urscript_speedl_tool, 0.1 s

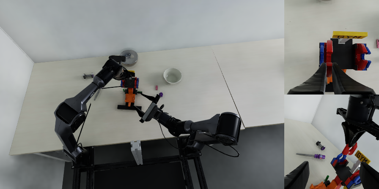R -25 757 367, -77 5 63, 56 -43 71, 68. L -126 761 527, 5 91 42, 100 -2 -8, 8. Camera 998, -1 88 47, 100 1 0

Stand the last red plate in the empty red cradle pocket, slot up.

speedl(in_tool([0.000, 0.000, 0.000, 0.00, 0.00, 0.00]), a=5) # right
rq_move(78) # right
speedl(in_tool([-0.012, 0.000, 0.029, 0.00, 0.00, 0.00]), a=5) # left
rq_move(255) # left
